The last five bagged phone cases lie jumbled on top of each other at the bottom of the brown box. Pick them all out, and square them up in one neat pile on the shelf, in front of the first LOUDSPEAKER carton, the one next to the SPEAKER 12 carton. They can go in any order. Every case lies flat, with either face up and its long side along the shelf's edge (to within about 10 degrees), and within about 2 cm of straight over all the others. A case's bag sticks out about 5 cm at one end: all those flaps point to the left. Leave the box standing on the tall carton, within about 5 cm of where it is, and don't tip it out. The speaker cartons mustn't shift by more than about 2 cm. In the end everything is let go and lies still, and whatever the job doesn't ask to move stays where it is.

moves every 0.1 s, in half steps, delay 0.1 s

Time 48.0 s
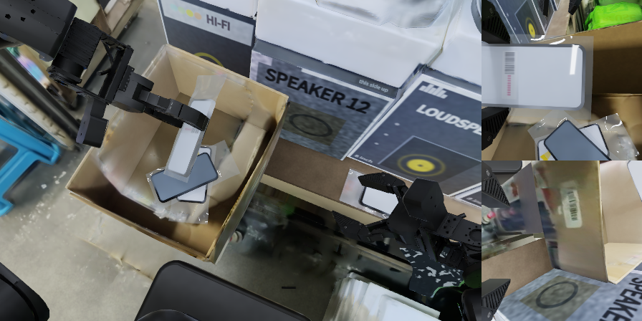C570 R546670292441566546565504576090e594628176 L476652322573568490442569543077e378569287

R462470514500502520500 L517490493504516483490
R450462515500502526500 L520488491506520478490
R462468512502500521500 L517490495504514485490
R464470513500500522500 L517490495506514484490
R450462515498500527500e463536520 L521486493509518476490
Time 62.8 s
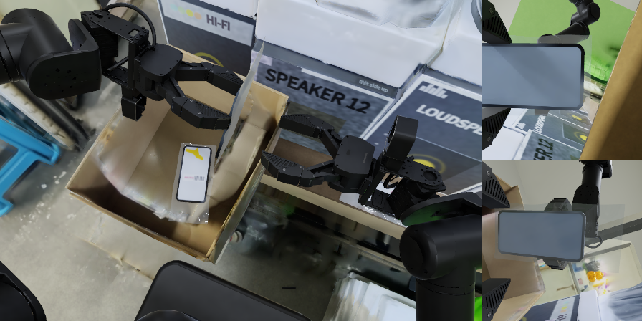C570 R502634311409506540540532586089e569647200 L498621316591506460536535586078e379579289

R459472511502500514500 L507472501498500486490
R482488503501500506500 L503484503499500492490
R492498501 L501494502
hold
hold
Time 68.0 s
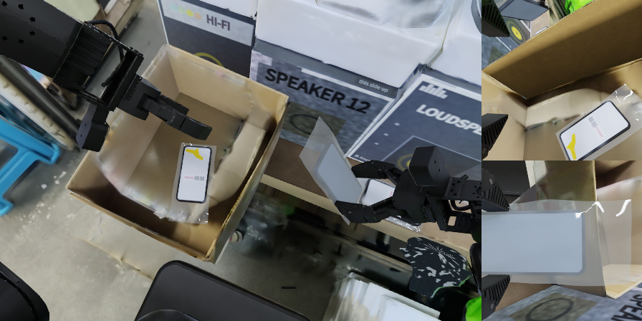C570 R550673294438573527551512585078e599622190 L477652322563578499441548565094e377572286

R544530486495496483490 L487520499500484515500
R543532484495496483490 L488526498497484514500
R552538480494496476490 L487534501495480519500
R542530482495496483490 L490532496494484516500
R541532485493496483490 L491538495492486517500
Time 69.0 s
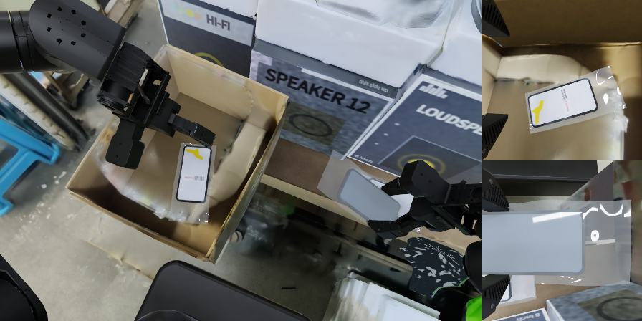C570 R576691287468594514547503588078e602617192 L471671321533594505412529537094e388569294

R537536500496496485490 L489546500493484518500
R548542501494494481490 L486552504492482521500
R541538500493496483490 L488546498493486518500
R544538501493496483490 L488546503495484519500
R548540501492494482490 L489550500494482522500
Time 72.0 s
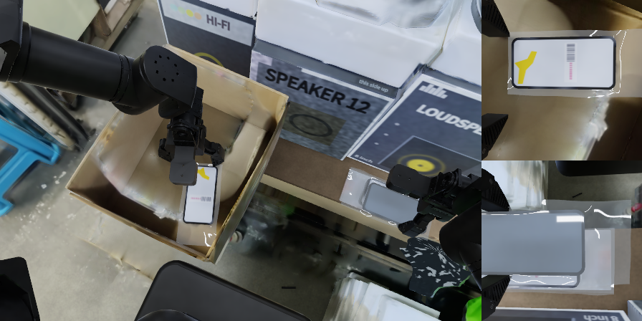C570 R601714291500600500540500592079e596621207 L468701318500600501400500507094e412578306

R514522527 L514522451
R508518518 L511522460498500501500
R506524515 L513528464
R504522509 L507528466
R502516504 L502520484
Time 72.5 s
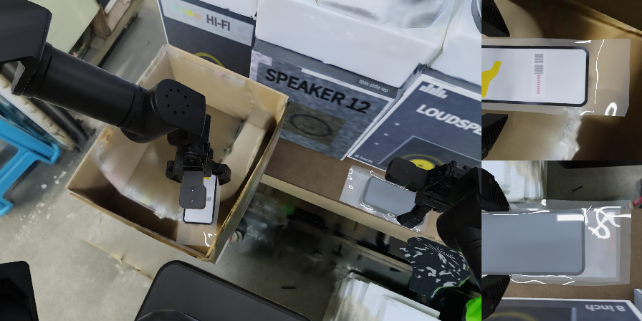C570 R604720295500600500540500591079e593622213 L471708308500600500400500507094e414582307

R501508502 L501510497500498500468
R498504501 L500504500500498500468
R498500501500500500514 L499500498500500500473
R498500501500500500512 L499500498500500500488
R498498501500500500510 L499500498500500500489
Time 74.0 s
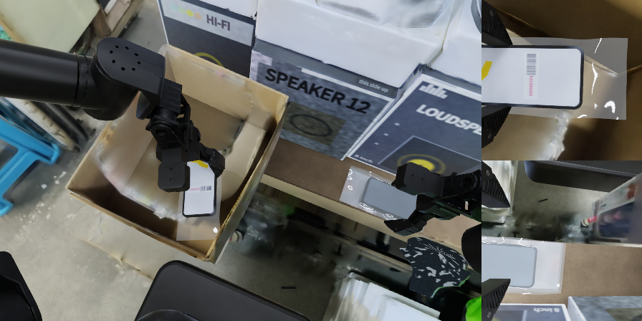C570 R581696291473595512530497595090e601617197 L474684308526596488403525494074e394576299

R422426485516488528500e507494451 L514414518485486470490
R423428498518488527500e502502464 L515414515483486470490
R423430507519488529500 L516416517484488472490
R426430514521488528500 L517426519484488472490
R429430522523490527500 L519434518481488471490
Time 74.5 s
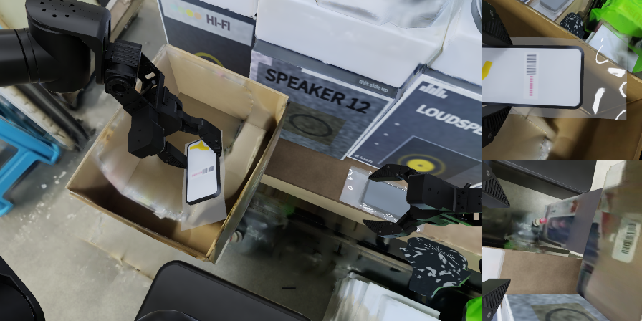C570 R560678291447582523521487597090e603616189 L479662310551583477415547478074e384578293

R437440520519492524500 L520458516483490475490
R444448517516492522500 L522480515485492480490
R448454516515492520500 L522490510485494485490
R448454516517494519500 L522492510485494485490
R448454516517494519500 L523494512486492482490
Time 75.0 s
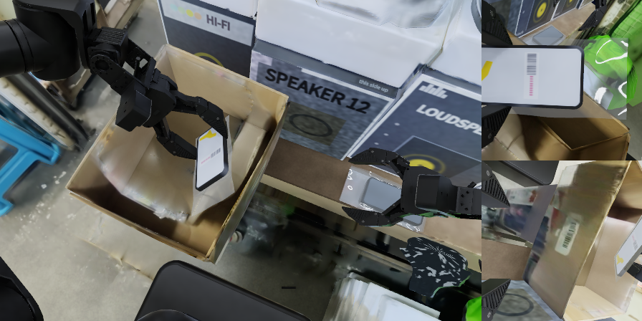C570 R545664296431566530518475595090e601619188 L485655313568567470427558464074e385580294

R447452514515494520500 L523496512486494482490
R448452516515496520500e478532505 L524496509484494483490
R449452518517496519500e476534506 L524496511484494483490
R447452514517494519500 L522496510485496485490
R448452516517496519500 L519488509485496485490
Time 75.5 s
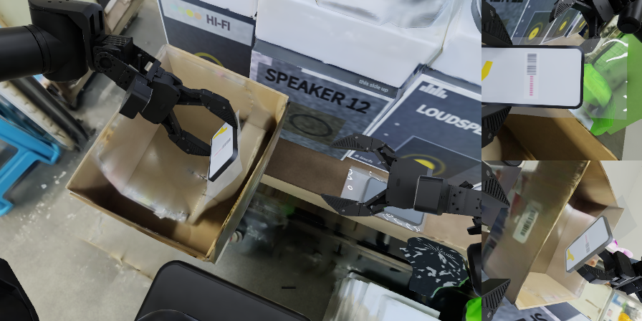C570 R532651300419548535518464592090e597625190 L491653315579550465439563452074e391585298

R449452518517496519500 L519482509484496483490
R450454515517496519500 L519482509484496483490
R439442520520498522500 L518466507481496480490
R425432523522496526500 L518450507476496475490
R416426523524496525500 L517444508475496476490
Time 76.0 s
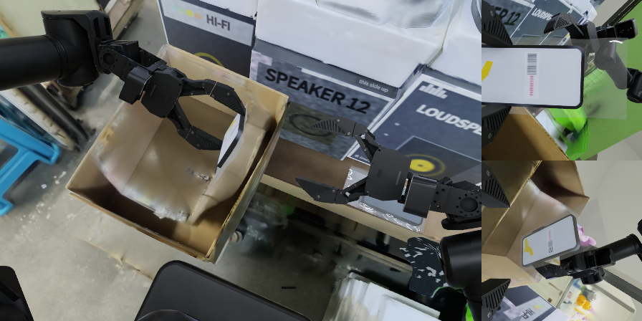C570 R517637305411526539523453585090e590633194 L496643317588528462453564439074e397592301

R417426525523498523500 L515446504475498476490
R422428520520498522500e443540535 L514448503477498477490
R425430519519498520500e440538537 L514454503480500478490
R445448515515498515500 L512464502485500485490
R465468510509498511500 L508480499490500491490
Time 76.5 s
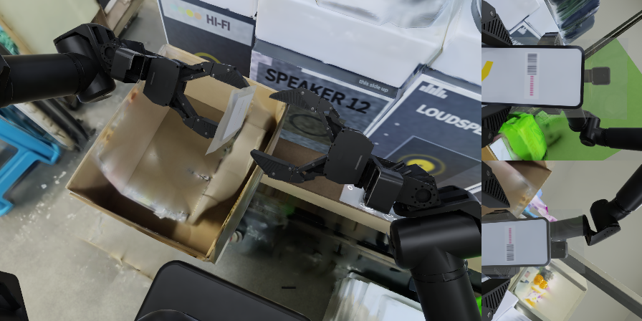C570 R498620310408503540531443576090e579641202 L499631318592503460466558426074e401597301

R485486506504500505500 L504488498496500495490e493512494
R496496502 L501496497e493510494
L501496502
hold
hold
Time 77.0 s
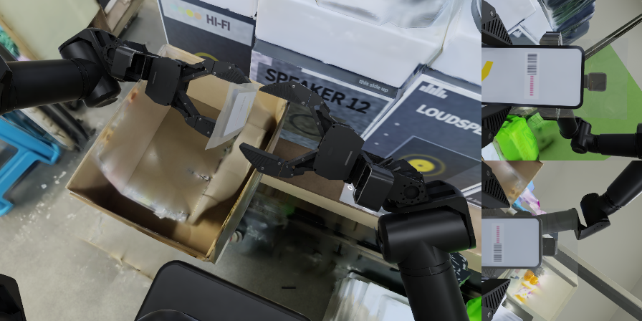C570 R497618311408500540533443575090e576642204 L500629318592500460467557425074e400599301

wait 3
R494500502
R487500505
R478500509498502501500
R472500510
R476498506
R484498503
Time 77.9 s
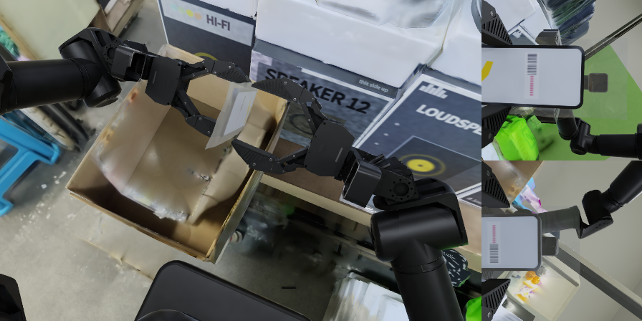C570 R492618313409500541533443575090e574642205 L500629318592500460467557425074e400600301

R491500504500500500472 Le491510493
R494500502500500500472 Le491512493
R496500502500500500477
R496500502498500501488
R498500501498500501488
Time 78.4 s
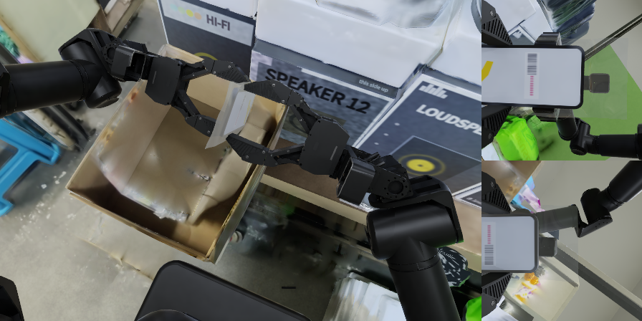C570 R492618313409500541533443575074e574643206 L500629318592500460468557425074e400601300

R498500501500500500488
L499498498500502500521
L499498498500502500521
L500500500500500500518
L498502501500500500508
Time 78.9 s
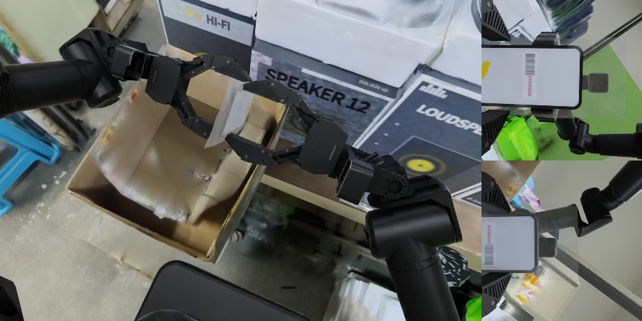C570 R491618313409500541533443575074e574642206 L500629318592500460467558425092e399601300

R513506495497500499490 L494502502e491510493
R524512490497500497490 L492502506e488510492
R541530485492500491490 L488500507
R552542480488500488490 L484500509
R551540482488502488490 L485500511
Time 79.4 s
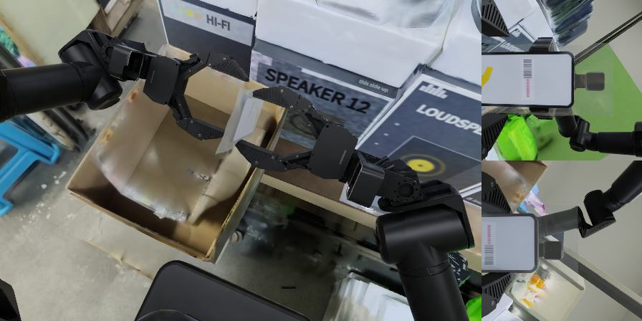C570 R498623311409507540530446578074e578641203 L498629318591500459467557425094e398602299

R548544484487502486490 L483500512
R549548481487500484490 L479500511
R553552482485500485490 L477502512
R536534487489502489490e512494482 L485502511
R536534487488502488490e512494482 L483500512
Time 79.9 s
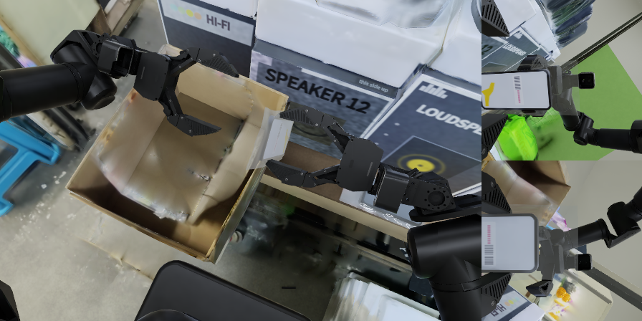C570 R509635307411523540525452584074e585637197 L494629320591500459467557425094e397603298

R542542482487502486490 L475500513
R554552484484502483490 L471502514e485510489
R553554482483502481490 L473502514e485510489
R554552484482504479490 L476498515
R549546483482504479490 L478500514
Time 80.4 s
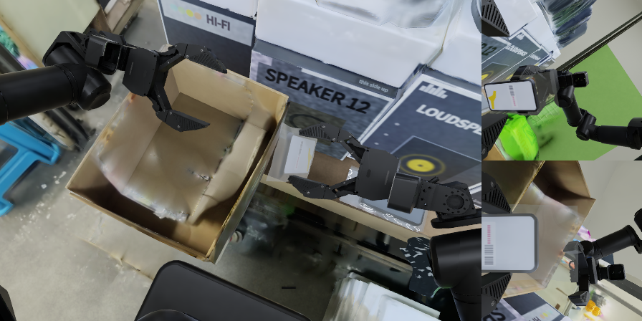C570 R521647303417541537521461590074e590633193 L488629323591500459467557425094e395605297

R549546481483504481490 L479502513
R549548481482504479490 L482502510
R547548482482504479490 L484500509
R547546482485504480490 L488500507
R550550479482504479490 L492500506
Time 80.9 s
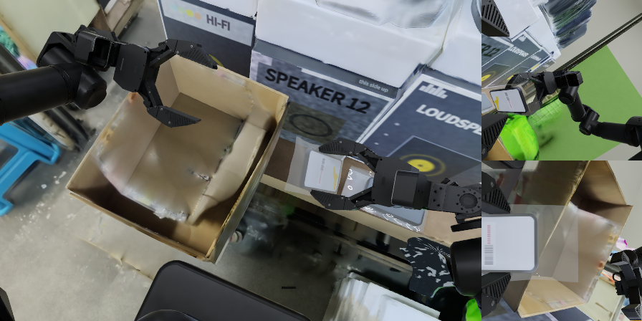C570 R533660299427560533519472594074e595627190 L485629325591500459467557425094e395605297

R548548480483504481490 L493502505
R547544482485506480490 L493500505
R550550481484506478490 L497500503
R547546482485506480490e504496498
R547546482485506480490e503498501 Le492508492
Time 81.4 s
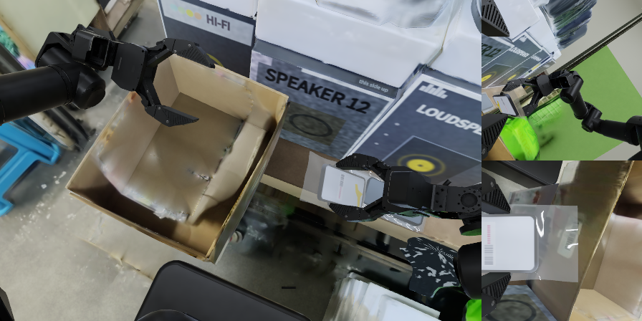C570 R546672295441576527521482596074e598624190 L484629325591500459467557425094e395605296

R547548482483508481490 Le492508492
R544546481485506480490
R550546485485506480490
R553550486484508478490
R549546488487508479490
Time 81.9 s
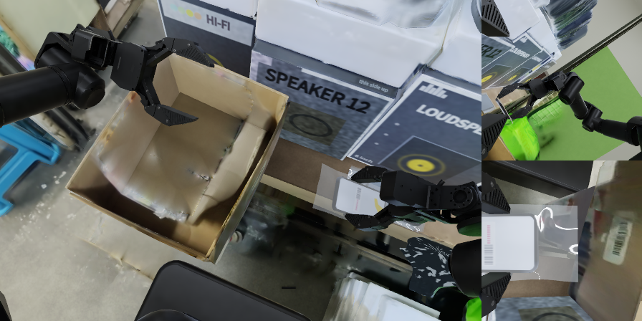C570 R559685291458589519525491596074e598623192 L484629325592500460467558425094e394606296

R547544493487508479490
R552544500484508478490
R547540504488508481490
R549540507488508481490
R554546505486508478490
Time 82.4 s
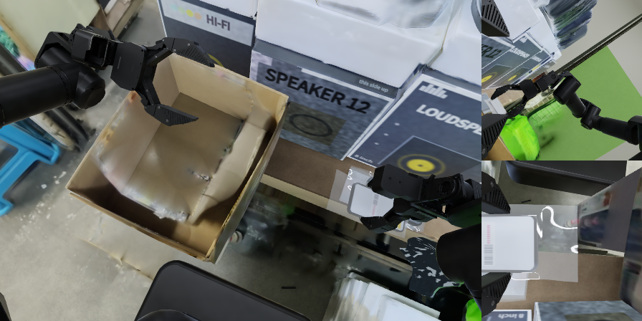C570 R572696291476597511532497595074e597623197 L484629325592500460467558425094e394606296

R549542507489508479490
R541534504490508482490
R534528503492506486490
R528524503493504490490
R522518501494504492490
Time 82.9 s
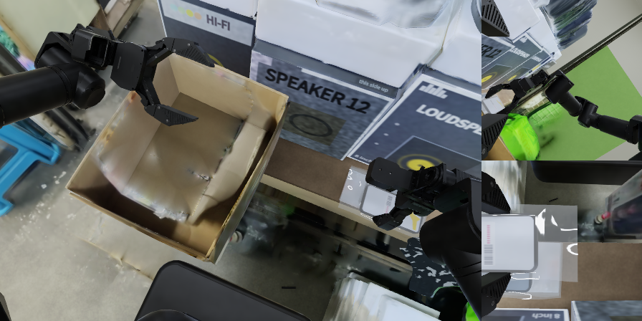C570 R583705292492600504537499593074e595624204 L484629325592500460467558425094e394606295

R518514501495504493490
R513512501496502495490 Le493506494
R511510500498502494490 Le493508494
R509508501
R507506501498500496490
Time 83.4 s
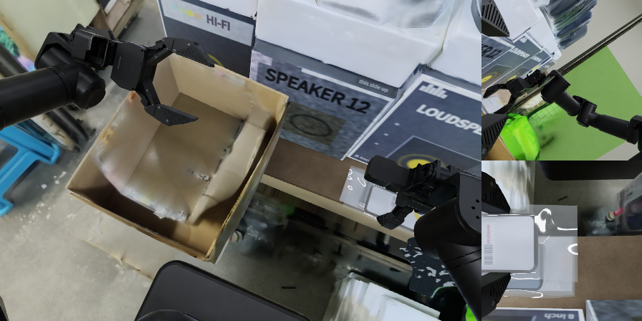C570 R586708293497600502539500592074e594625207 L484629325591500460467557425094e394607295

R509506501
R507506501497502497490
R509506501
R503504501
hold
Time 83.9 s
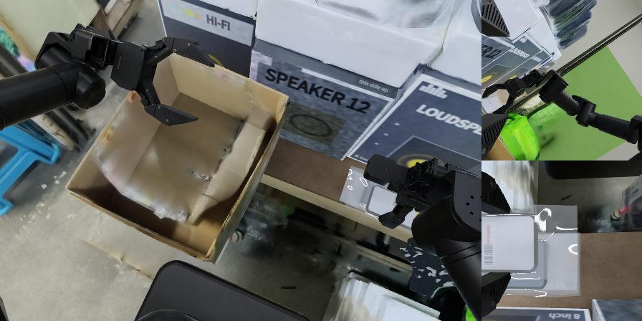C570 R588709293499600500540500591074e593625209 L484629325592500460467558425094e394607295

hold
hold
R503506507
R506510515
R511520530
R515528539
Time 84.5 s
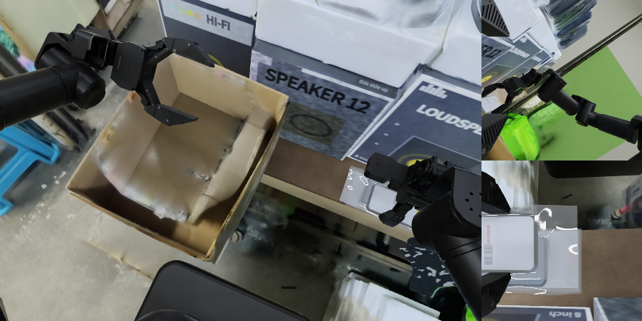C570 R589712296499600500540500592074e591625211 L484629325592500460467558425094e393607295

R512530532
R509528520499500498490
R504520509
R502512504
R501506502
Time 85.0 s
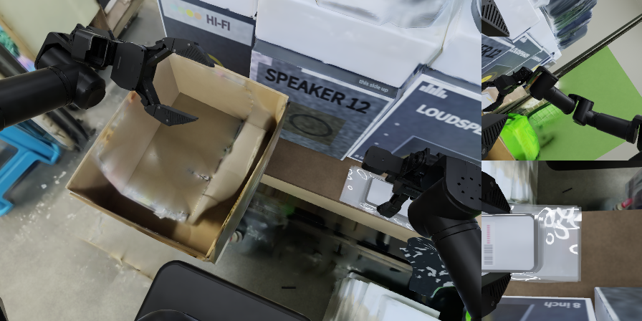C570 R591718301500600500540500592074e587626217 L484629325592500460467558425094e393607295

hold
R500500500500500500516
R500498500500500500516
R500498500500500500513
R502498499500500500506
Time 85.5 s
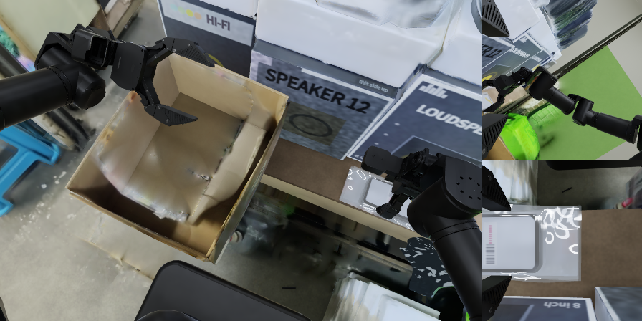C570 R591718301500600500540500592088e588626217 L484629325591500460467558425094e393607295

R501486497
R499472494
R496446485
R492424475
R486410467
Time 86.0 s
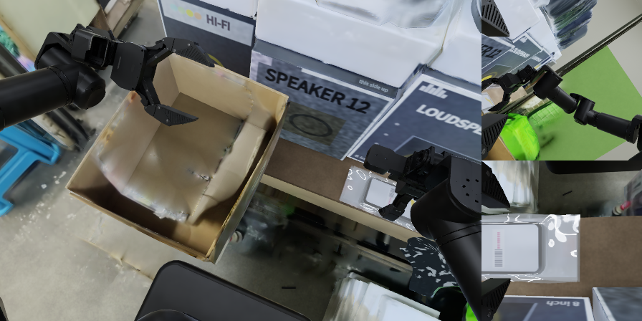C570 R590708298500600499540501592089e591624213 L484629325591500460467558425094e393607295

R482406458
R482412458
R485418459
R488442472
R494460485
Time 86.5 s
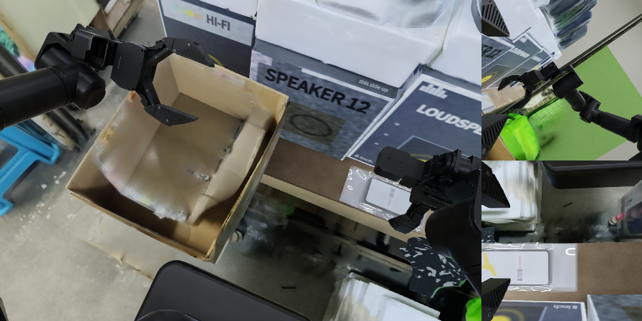C570 R585688288500600499540501592089e599618205 L484629325591500460467558425094e393607295

R497482493e514478496
R501492497e510482498
R506498498
hold
hold
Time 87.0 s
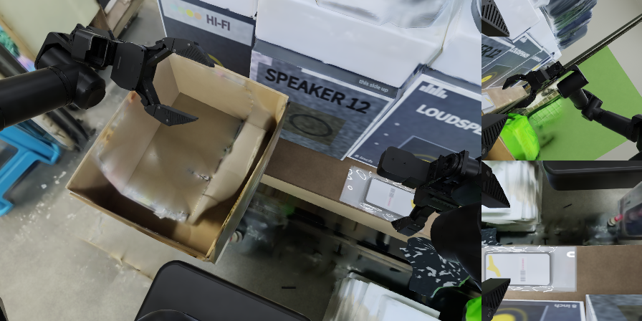C570 R585685287500600500540500592089e601615204 L484629325591500460467558425094e393607295

hold
hold
hold
hold
hold
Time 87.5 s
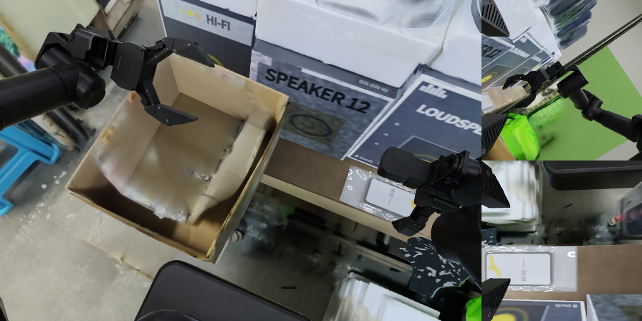C570 R585685287500600500540500592089e601615204 L484629325591500460467558425094e393607295

hold
hold
hold
hold
hold
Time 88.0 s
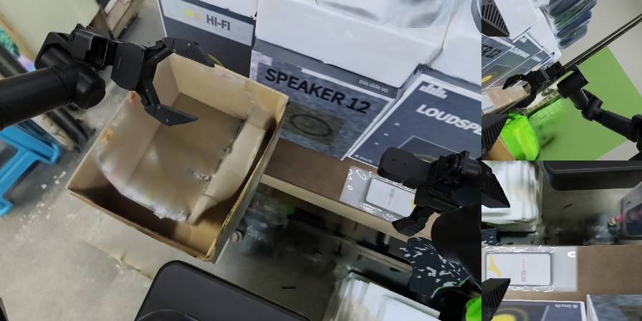C570 R585685287500600500540500592089e601615204 L484629325591500460467558425094e393607295

done
